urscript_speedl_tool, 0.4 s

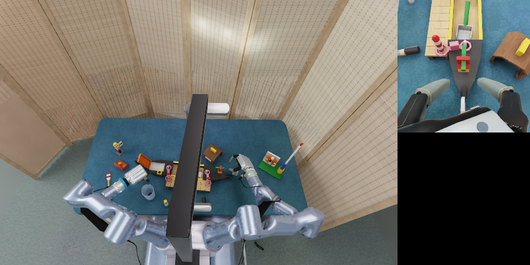R 201 1154 538, -65 75 5, 10 3 99, 36, tips 3 70 132, 5 129 139, -7 87 84, -25 86 81, -44 91 80. L -299 1243 498, 19 95 26, 76 -31 58, 17, tips -1 72 135, 1 115 142, 11 83 87, 29 83 82, 48 89 80. Camera 1333, 1 83 55, 100 -2 0

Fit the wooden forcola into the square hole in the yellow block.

speedl(in_tool([0.000, 0.000, 0.000, 0.00, 0.00, 0.00]), a=5) # right
rq_move(153) # right
set_thumb([0.000, 0.000, 0.000]) # right
set_index([0.000, 0.000, 0.000]) # right
set_middle([0.000, 0.000, 0.000]) # right
set_ring([0.000, 0.000, 0.000]) # right
set_little([0.000, 0.000, 0.000]) # right
speedl(in_tool([-0.027, 0.041, -0.014, -0.11, 0.43, 0.50]), a=5) # left
rq_move(255) # left
set_thumb([0.000, 0.000, 0.000]) # left
set_index([0.000, 0.000, 0.000]) # left
set_middle([0.000, 0.000, 0.000]) # left
set_ring([0.000, 0.000, 0.000]) # left
set_little([0.000, 0.000, 0.000]) # left
